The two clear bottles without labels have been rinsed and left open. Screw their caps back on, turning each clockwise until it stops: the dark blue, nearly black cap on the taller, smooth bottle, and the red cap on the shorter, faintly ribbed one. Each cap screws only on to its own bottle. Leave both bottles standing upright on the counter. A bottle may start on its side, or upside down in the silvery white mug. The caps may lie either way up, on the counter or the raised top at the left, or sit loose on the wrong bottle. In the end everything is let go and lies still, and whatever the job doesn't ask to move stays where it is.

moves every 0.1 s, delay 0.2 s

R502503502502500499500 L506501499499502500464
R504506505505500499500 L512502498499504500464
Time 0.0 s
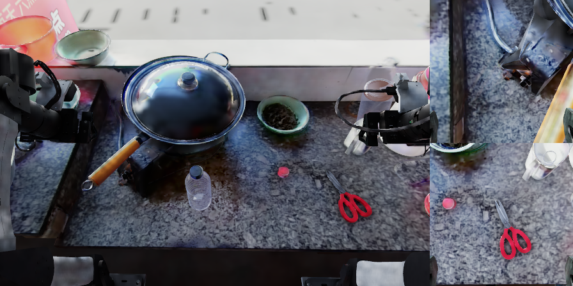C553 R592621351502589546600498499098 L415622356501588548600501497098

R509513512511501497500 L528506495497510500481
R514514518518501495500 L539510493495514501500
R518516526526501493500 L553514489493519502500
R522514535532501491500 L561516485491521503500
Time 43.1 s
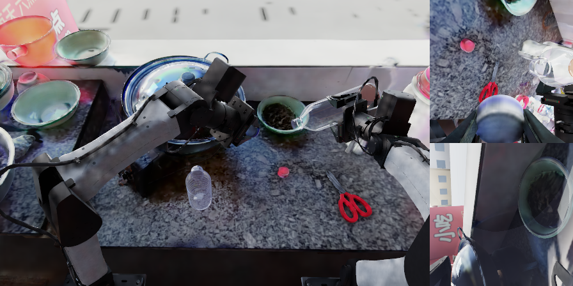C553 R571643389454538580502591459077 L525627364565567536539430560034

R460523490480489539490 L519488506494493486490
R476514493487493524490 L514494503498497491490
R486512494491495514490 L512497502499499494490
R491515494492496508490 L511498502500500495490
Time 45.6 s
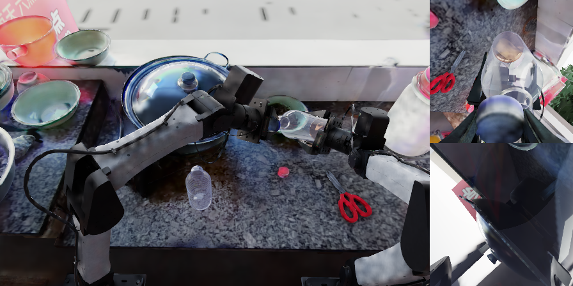C553 R560651385434530568470573439076 L538633371570561537520434572034

R498494501 L512507505
R497493501503498500490 L508504504
R496493500503498500490 L507504503514510506500
R496493500503497500490 L507504502527521512500
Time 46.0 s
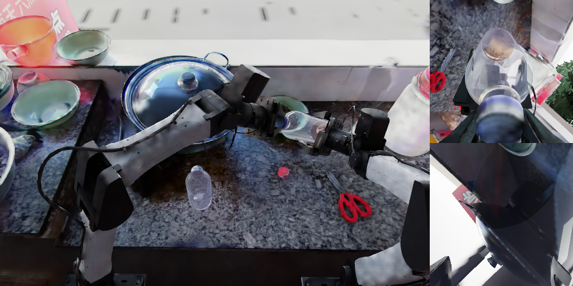C553 R560652386434531569470573438076 L541634373571560537519433571034

R496493500503498500490 L507504502539531518500
R496493500503497500490 L507504502546536521500
R496494500503498500490 L507504502549538523500
R496494500502498500490 L507504502550539523500
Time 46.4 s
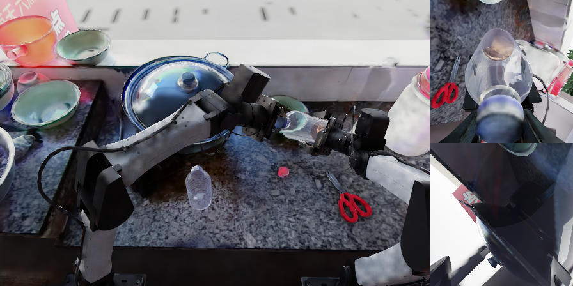C553 R560651386434531569470573439076 L541633373571559537543421544034

R496495500 L507504503551540524500
R496495500 L507504502551540524500
R496496499 L507504502552541524500
R497496499 L507504502552541524500
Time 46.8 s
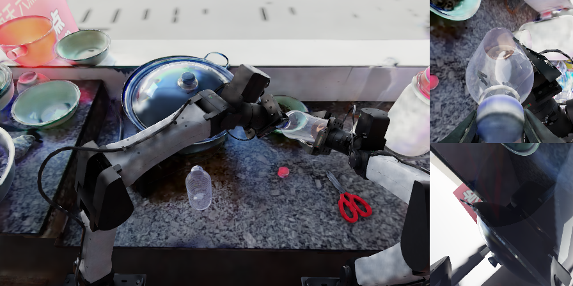C553 R560651386434530569470574439076 L541633373572559537568430480034

R497496499 L507504502552541524500
R497496499 L507504502552541524500
R498498499 L507504502551541524500
L507504502551540524500
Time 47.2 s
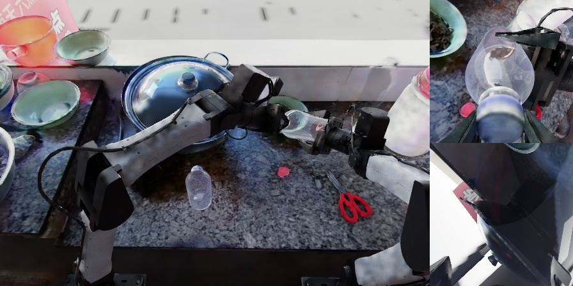C553 R559650386433529568471574439076 L541633373572559537563468429034

L507504502551540524500
L508504502551541524500
L508504502554543525500
L508504501556545526500
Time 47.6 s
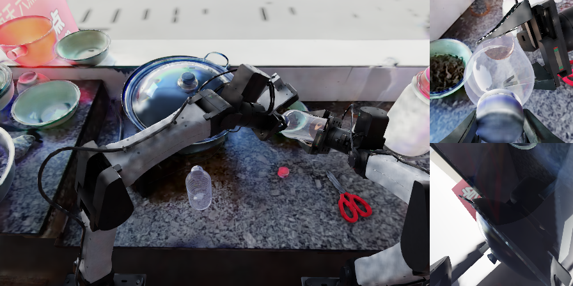C553 R559650386433529568471574439076 L542633373571560537531520407034

R502500500 L508505502557546526500
R502500500 L508505501558547527500
R502499500 L508505501558547527500
R502499500 L508504501558547527500
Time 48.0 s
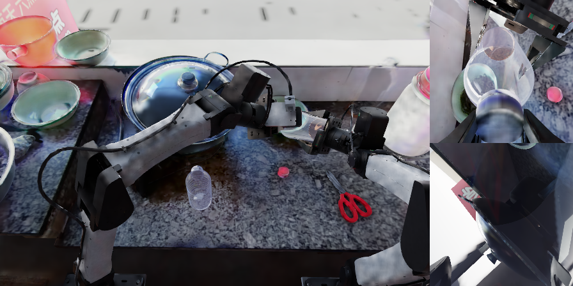C553 R559650386433530568471573439077 L542633372571560537488562422034

L507505501556545526500
L507506500555545526508
R501503499 L507506498540534520500
R501503499 L506506497526522513500
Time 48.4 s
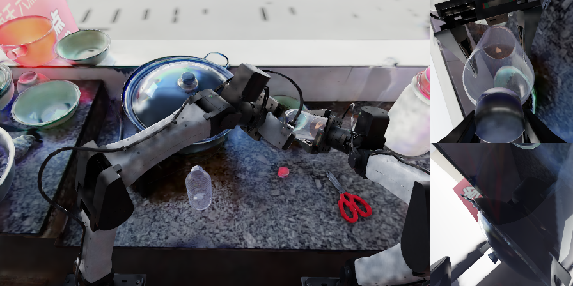C553 R559649386433529568471575440077 L542632373571560538448580471035

R501504500 L503504496514514507500
R501503500 L500502494508509505500
R501503500 L496499492505507503500
R501503500 L493496491503505502500
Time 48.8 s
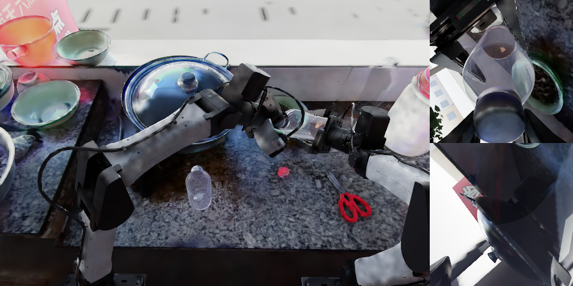C553 R559649386433529568471575440077 L542632373571559538438578494035

R501502501 L493496491502504502500
R502502501 L494496492502504502500
R504502502 L495496494502503502500
R504502502 L495496494501502501500
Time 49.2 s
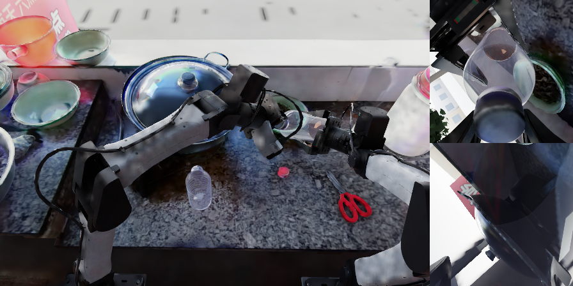C553 R558649385431529567473575440077 L541633372571559538437577498035

R504502502 L495496494
R504502502 L495496494
R504502503 L496496495
R506502503499503500490 L497497496
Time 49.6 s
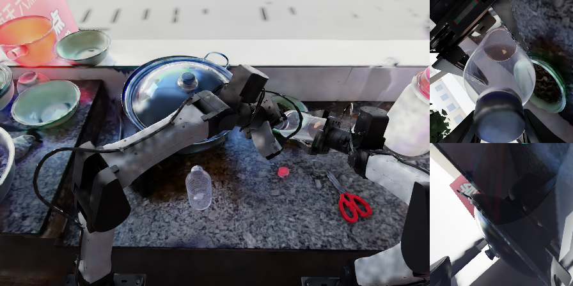C553 R557649385431529566473575439077 L541632372571559538437577499035

R506502503499503500490 L497497496
R505502503 L498497497
R505502503499503500490 L498498497
R505503503499503499490 L499498498
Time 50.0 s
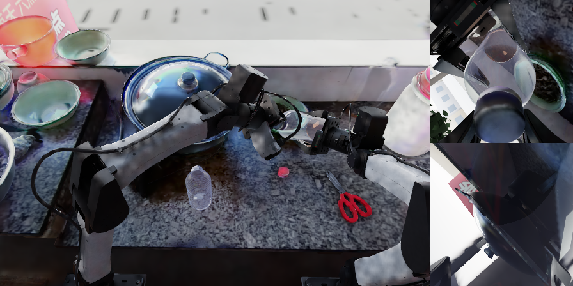C553 R557649384430528565473575439077 L540632371571559537436577500035

R505502503499503499490 L499498498
R505503503 L499498498
R505502503 L499499498
R505503503 L499499498
R504503503 L499499499
R504502503 L499499499
R504502503 L499498499
R504502502 L500498499
R504502502 L500497499
R504502502 L500498499
R504502502 L500498499
R504502502 L500498499
R504502502 L500498499500501500517
R504502502 L500498499500501500517
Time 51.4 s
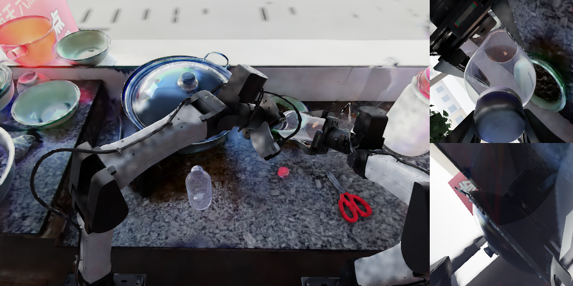C553 R557649384430528565473575439076 L540632371571559537436577500035

L501498501500500499510
R490498496503494500490 L505499506
R486497494503491501490 L506501508
R487497494503491501490 L506501508
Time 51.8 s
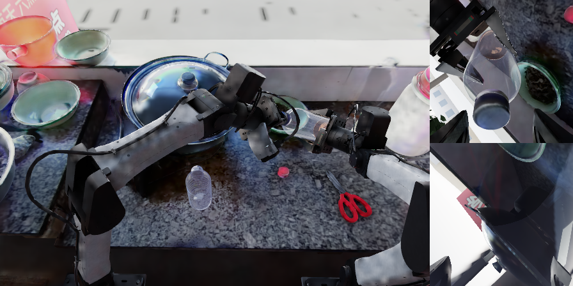C553 R562650387438532571468573440076 L538631369571562535435576499051

R489497494503492501490 L506501507498500497500
R491498496503494500490 L506503507494502497500
R494499497502496500490 L507505505485506495500
R496500499 L506510505477509495500
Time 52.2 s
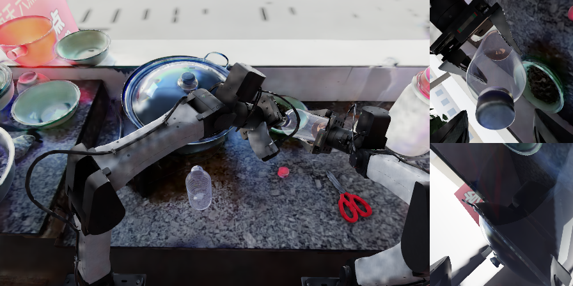C553 R560650386434530569470573439076 L540630369573559534437577500051

R497501499 L503516503471511495500
R499502500 L502519498467513495500
L503520493470512497500
R498500499 L503520491474511498500
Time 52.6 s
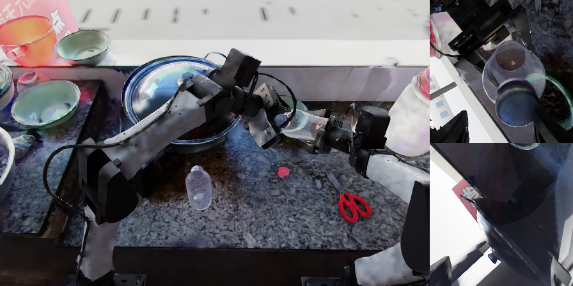C553 R559650386433529568471574439076 L541627372581557517444582491051

R498499499 L503520490481508500500
R498499499 L502520491486505502500
R498499498 L502520492490503503492
R498499499 L502520494492502503492
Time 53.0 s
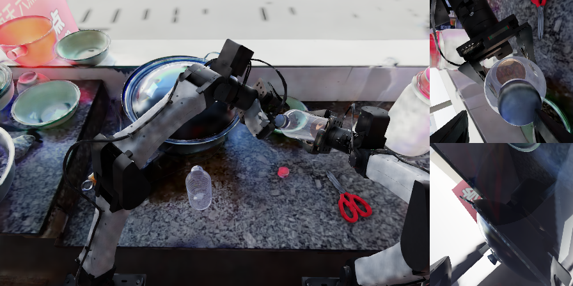C553 R559650386433529568471574440077 L541627372584554502447583482050

L502519496493501503484
R499501498 L503519497493501503484
L502519498494501503484
L503516499496501503484
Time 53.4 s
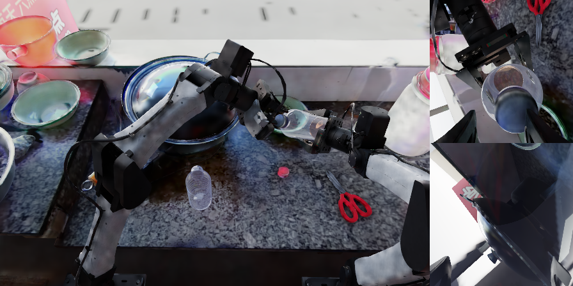C553 R559650386433529568471575440077 L541629371584555499446582479029

L503512499498501502484
R498497499 L504508499499500501487
R497495499 L503507499500500501490
R497495499 L502507500500499502493
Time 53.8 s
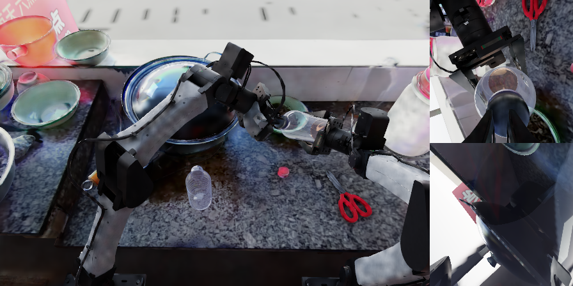C553 R560651386434531569471574439076 L541630371584555496446581477004

R497495499 L501507501
R497495499 L501506501
R497495499 L501506501
R497495499 L500506502
R497495499 L500506501
R497495499 L500506502
R497495499 L500506501
R497495499 L500506502
R497495499 L500506502
R498495500 L500506502
R498495500 L500506501
R498495499 L500506501
R498495500 L500506502
R498495500 L500506501
R498495500 L500506502
R498496500 L500506502
R498496500 L500506502
R498496500 L500506502
R498496500 L500506502
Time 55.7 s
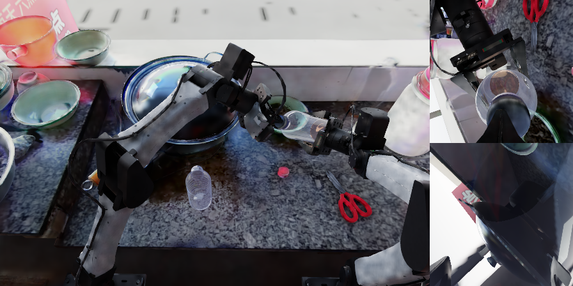C553 R560651386434531568470573439077 L541630371584555496446581477000

R498496500 L496503500501499502540
R498496500 L491499498501499502540
R498496500 L490500498501498502540
R499496501 L488502500500498504523
R501497502 L490505503500497504515
R503497503 L492511506499497505505
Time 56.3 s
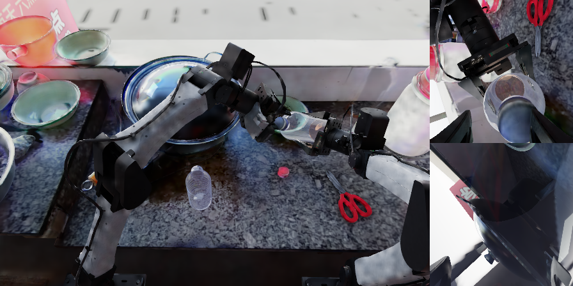C553 R558651385432530567473574439077 L542627369586551495449583480057

R504497503 L495514508499497506500
R504497503 L497517508499497506500
R504498503 L498518509498497506500
R503498503 L499521509498497506500
